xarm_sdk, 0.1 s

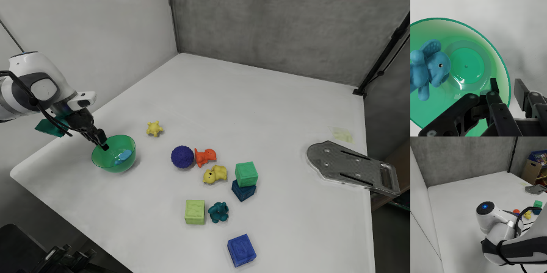R 506 309 66, -1 -23 -97, 0 97 -23, 26. Camera 294 -259 584, 60 34 -73, 45 -89 -4
arm.set_servo_cartesian([506.4, 309.5, 65.9, -166.9, -0.3, 179.7])
arm.set_gripper_position(254)

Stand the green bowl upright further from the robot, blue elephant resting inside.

arm.set_servo_cartesian([504.3, 309.5, 67.7, -167.1, -0.5, 179.7])
arm.set_gripper_position(256)
